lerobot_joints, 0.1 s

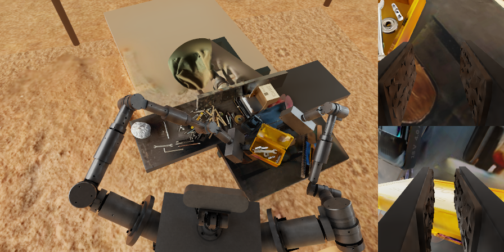R joints 132 -86 -57 -81 34 116 27, 556 -361 140, 17 39 -90, -36 -83 -43, 12. L joints -17 86 23 -78 -1 -15 -104, 384 -199 114, -7 -70 -71, -100 9 1, 29. Camera -171 41 1240, 53 6 -85, 11 -99 0
{"right_j1.pos": 131.7, "right_j2.pos": -86.3, "right_j3.pos": -57.4, "right_j4.pos": -81.3, "right_j5.pos": 33.7, "right_j6.pos": 116.5, "right_j7.pos": 27.0, "right_grip.pos": 16, "left_j1.pos": -16.8, "left_j2.pos": 85.9, "left_j3.pos": 22.7, "left_j4.pos": -77.7, "left_j5.pos": -0.8, "left_j6.pos": -14.8, "left_j7.pos": -104.3, "left_grip.pos": 38}

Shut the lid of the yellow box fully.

{"right_j1.pos": 130.9, "right_j2.pos": -87.1, "right_j3.pos": -57.5, "right_j4.pos": -83.5, "right_j5.pos": 33.9, "right_j6.pos": 117.7, "right_j7.pos": 28.4, "right_grip.pos": 16, "left_j1.pos": -16.8, "left_j2.pos": 86.1, "left_j3.pos": 22.7, "left_j4.pos": -78.0, "left_j5.pos": -0.9, "left_j6.pos": -14.3, "left_j7.pos": -104.5, "left_grip.pos": 39}
